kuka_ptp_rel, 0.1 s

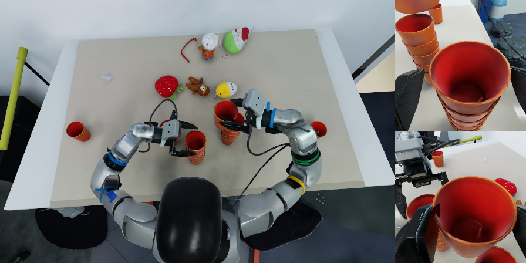R joints -67 -68 1 -11 73 71 47, 283 -106 303, 40 85 -35, 91 -42 1, 67. L joints -49 60 -17 -22 -52 40 -56, 240 -7 210, -10 -93 -36, -99 12 -3, 80. Camera 2 1 872, 38 -3 -93, -9 -100 0

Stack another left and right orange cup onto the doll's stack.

R: PTP_REL {A1 -2.64, A2 2.63, A3 1.61, A4 -0.73, A5 1.17, A6 0.69, A7 -0.62}
R: GRIP(55.3)
L: PTP_REL {A1 0.33, A2 1.50, A3 1.33, A4 0.90, A5 -0.41, A6 -0.48, A7 -1.99}
L: GRIP(81.6)
